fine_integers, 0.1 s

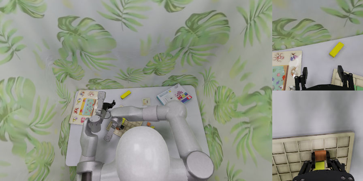R 314 149 21, -2 10 -99, 51 86 8, 24. L 463 202 174, 79 -16 -59, -18 -98 3, 71. Camera 6 23 1216, 45 -2 -89, -6 -100 -1
31406,14908,2081,-8095,-29815,-1419,2380,46309,20243,17420,26962,-2213,13706,7060

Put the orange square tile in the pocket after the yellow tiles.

31379,14557,1987,-8090,-29818,-1409,1780,46309,20243,17420,26962,-2213,13706,7060
